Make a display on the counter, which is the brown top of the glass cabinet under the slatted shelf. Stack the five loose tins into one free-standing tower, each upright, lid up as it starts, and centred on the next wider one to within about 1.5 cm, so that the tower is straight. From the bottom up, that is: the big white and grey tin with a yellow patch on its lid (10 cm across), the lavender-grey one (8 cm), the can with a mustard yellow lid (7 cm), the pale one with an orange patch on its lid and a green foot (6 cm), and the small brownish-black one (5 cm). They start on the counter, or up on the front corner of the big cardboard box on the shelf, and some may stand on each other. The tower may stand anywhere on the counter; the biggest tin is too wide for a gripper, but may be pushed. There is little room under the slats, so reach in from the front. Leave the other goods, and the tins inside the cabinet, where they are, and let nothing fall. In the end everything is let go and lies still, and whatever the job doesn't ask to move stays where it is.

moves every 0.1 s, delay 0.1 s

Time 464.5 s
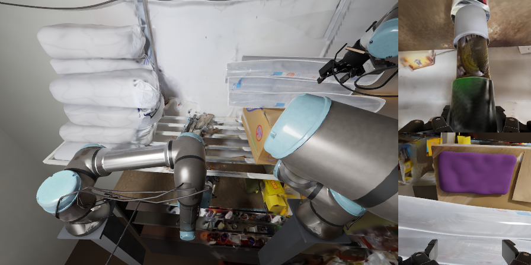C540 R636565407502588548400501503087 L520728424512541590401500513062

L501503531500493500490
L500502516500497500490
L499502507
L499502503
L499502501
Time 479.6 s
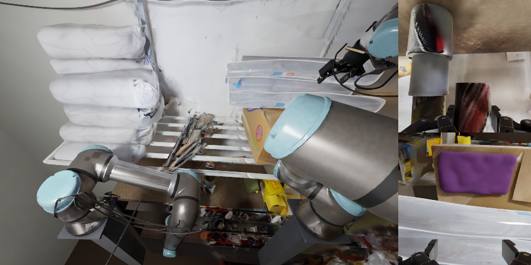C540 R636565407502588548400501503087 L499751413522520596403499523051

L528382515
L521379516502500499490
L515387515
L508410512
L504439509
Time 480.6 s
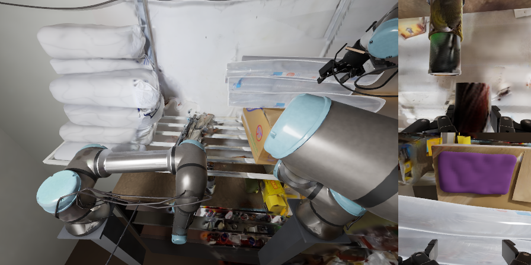C540 R636565407502588548400501503087 L506709418522518596403499523051

L501498501
hold
hold
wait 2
L515505510
L543509531497500501490
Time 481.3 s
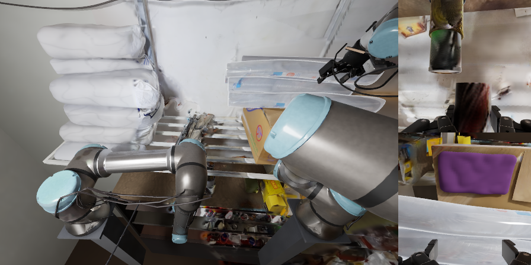C540 R636565407502588548400501503087 L506709419522518596403500523051

L556509544496500501490
L549508539497500501490
L535504530
L521501517
L510501509
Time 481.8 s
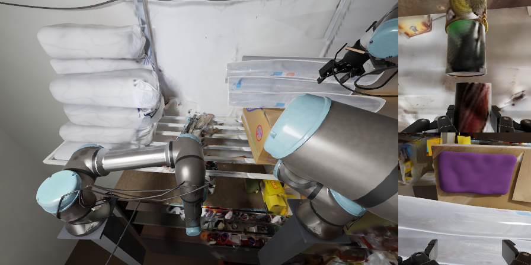C540 R636565407502588548400501503087 L519711429522520595403500523051

L505501504
L502501502
hold
hold
L498501499
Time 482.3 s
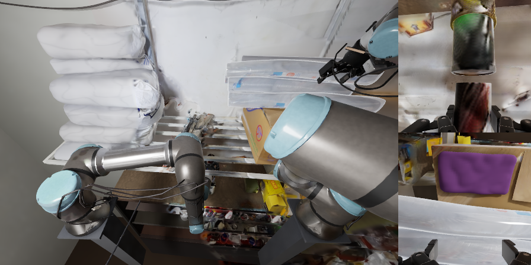C540 R636565407502588548400501503087 L521711430522520595403500523051

L498501499
L498501499
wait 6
L501501500
L501502500
L501503499
L501504499
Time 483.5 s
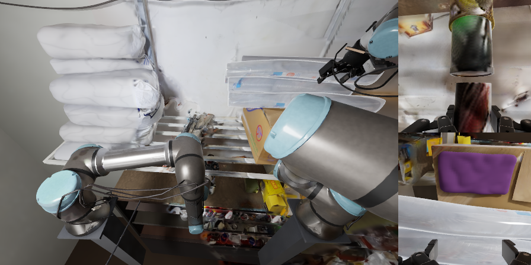C540 R636565407502588548400501503087 L520711430522520595403500523051

L500504499
L500504499
L500504499
L500504499
L500504499
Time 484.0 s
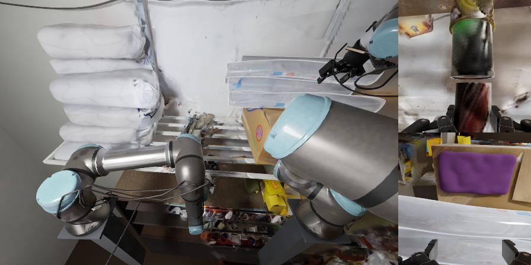C540 R636565407502588548400501503087 L520712429522520595403500523051

L500504499
L500504499
L500504499
L500504500500500500537
L500503500500500500537
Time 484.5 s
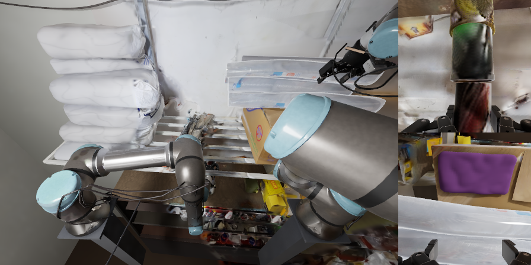C540 R636565407502588548400501503087 L520713429522520595403500523051

L500502500500500500537
L500501500500500500537
L500500500500500500537
L500500500500500500520
hold
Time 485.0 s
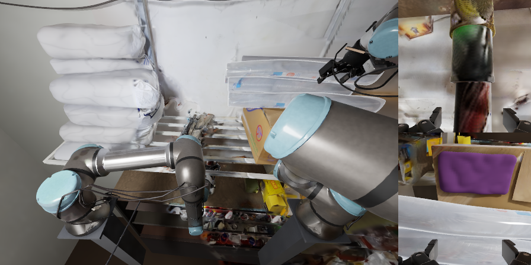C540 R636565407502588548400501503087 L520714429522520595403500523088

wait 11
L498499489499500501500
L491495465
L483489444
L481484439
L484486451
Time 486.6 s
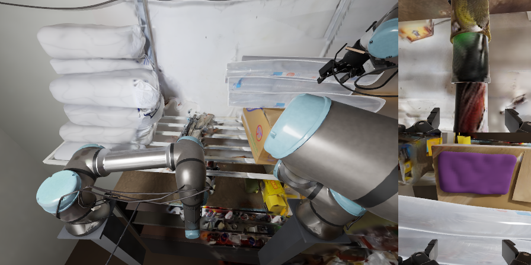C540 R636565407502588548400501503087 L518713420522522595403500522088

L489489468
L494492483
L497495492
L499497496
L500498498
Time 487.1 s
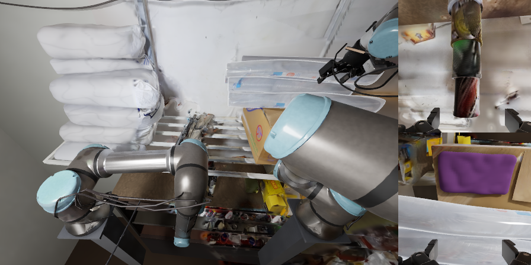C540 R636565407502588548400501503087 L515711412522521595403499523088

hold
hold
hold
hold
hold
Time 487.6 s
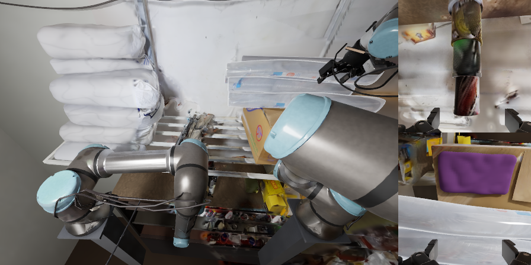C540 R636565407502588548400501503087 L515710412522521595403500523088

hold
hold
hold
hold
hold
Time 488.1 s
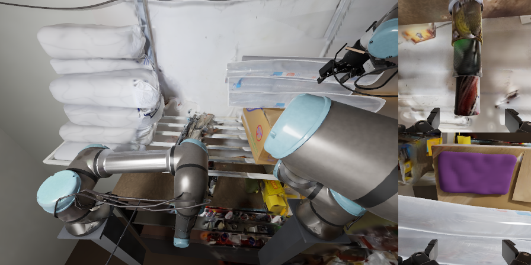C540 R636565407502588548400501503087 L515710412522521595403500523088

hold
hold
hold
hold
hold
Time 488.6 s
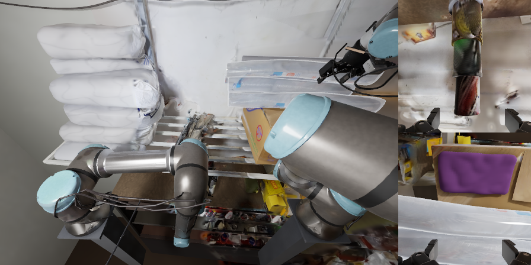C540 R636565407502588548400501503087 L515710412522521595403500523088

done
